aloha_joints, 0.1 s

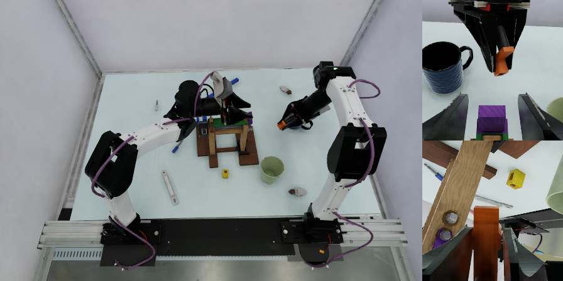R joints -3 107 98 -82 -26 54, 328 -226 177, 2 44 -90, -84 -48 -26, 20. L joints -36 102 69 36 50 -2, 325 -93 269, 7 -100 4, -100 -7 0, 36. Camera -185 7 961, 50 2 -87, 0 -100 -3
[-0.626, 1.786, 1.205, 0.636, 0.868, -0.042, 0.42, -0.059, 1.866, 1.702, -1.424, -0.455, 0.937, 0.23]

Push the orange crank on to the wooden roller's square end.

[-0.626, 1.786, 1.205, 0.636, 0.868, -0.042, 0.42, -0.091, 1.931, 1.707, -1.479, -0.588, 1.071, 0.01]
